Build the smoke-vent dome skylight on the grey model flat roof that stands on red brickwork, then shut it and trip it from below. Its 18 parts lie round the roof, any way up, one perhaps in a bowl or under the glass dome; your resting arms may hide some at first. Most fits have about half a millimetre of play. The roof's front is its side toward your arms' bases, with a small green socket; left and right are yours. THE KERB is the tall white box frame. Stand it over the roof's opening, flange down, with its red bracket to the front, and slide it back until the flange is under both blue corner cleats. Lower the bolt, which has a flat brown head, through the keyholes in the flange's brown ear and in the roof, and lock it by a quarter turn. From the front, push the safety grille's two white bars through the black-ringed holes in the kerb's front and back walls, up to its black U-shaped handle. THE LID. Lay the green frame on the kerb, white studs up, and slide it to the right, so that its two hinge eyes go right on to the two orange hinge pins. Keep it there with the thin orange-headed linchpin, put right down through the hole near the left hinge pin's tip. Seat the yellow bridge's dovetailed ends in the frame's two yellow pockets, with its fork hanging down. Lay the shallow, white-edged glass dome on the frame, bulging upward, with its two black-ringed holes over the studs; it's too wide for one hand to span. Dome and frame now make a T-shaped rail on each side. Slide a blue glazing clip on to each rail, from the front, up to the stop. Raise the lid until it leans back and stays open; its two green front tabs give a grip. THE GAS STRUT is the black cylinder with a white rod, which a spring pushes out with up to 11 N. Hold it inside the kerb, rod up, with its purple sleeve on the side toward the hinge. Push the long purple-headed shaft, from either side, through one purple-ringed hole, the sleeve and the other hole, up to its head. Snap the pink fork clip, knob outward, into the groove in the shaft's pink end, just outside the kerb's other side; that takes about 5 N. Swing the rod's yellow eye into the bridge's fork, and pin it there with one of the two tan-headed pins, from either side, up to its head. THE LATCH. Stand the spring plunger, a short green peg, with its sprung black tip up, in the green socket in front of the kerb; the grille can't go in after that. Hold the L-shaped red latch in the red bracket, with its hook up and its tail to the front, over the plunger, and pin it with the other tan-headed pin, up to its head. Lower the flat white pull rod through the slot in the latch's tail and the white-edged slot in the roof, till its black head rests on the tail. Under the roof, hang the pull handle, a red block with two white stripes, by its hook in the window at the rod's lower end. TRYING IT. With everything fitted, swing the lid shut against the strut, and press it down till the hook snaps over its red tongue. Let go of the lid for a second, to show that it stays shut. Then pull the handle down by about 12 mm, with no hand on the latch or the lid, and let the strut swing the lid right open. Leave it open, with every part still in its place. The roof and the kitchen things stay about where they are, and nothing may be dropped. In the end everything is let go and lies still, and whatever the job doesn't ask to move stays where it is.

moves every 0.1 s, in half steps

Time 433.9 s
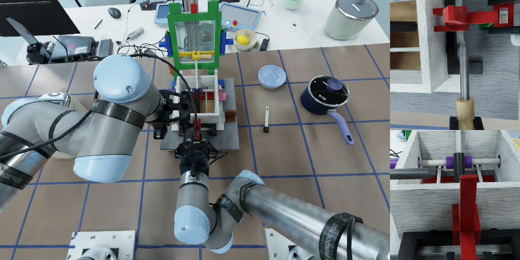C566 R493648308501550587600501498025 L470629313501597526498526403013

R500508500
R500510500
R500508500
R500506500
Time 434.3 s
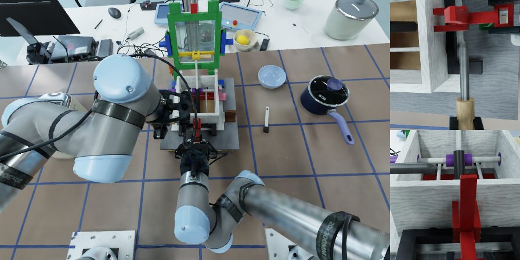C566 R493649308501550587600501498025 L470629312501597526498526403013

R500504500
hold
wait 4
L500518504
L500534509
